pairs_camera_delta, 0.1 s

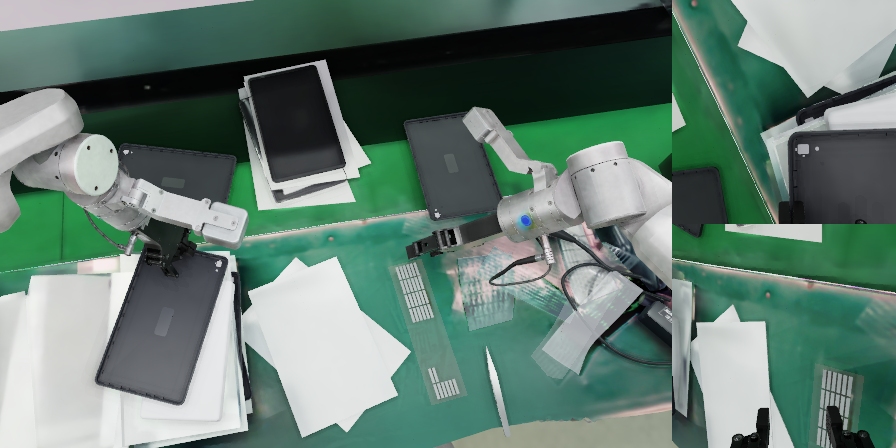R 127 34 802, -64 29 72, 74 -3 67, 42. L -206 33 802, 25 37 90, -23 92 -32, 2. Camera 852, 0 -38 -92

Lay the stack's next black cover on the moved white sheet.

R: position x=+20 y=-34 z=-12 rotation rx=+0.0 ry=-0.6 rz=+0.4 grip=+9 | L: position x=-1 y=-2 z=-7 rotation rx=-0.1 ry=+0.0 rz=-0.2 grip=-2
